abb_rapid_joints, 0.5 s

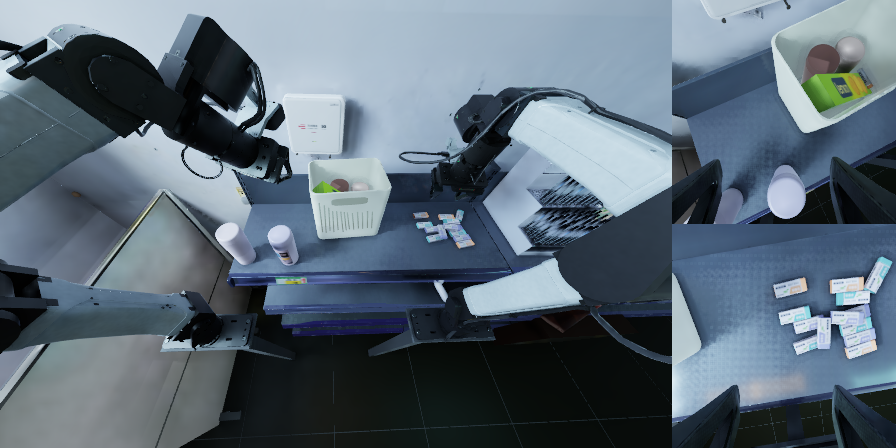R joints 2 83 81 -76 4 10, 286 -315 194, 21 -7 -98, -15 -99 4, 64. L joints -42 76 92 -70 -11 -14, 255 122 307, 56 -25 -79, -41 -91 0, 71. Camera -83 3 553, 61 -3 -79, -3 -100 2
T_ROB_R: MoveAbsJ [1.5,83.1,81.4,-76.4,4.3,9.6], vmax, fine, tool0;
T_ROB_R: g_MoveTo 64.2;
T_ROB_L: MoveAbsJ [-41.9,75.5,92.1,-69.8,-11.0,-14.3], vmax, fine, tool0;
T_ROB_L: g_MoveTo 70.9;

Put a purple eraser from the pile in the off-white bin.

T_ROB_R: MoveAbsJ [-11.0,78.3,65.5,-65.2,-0.6,-4.0], vmax, fine, tool0;
T_ROB_R: g_MoveTo 64.3;
T_ROB_L: g_MoveTo 70.7;
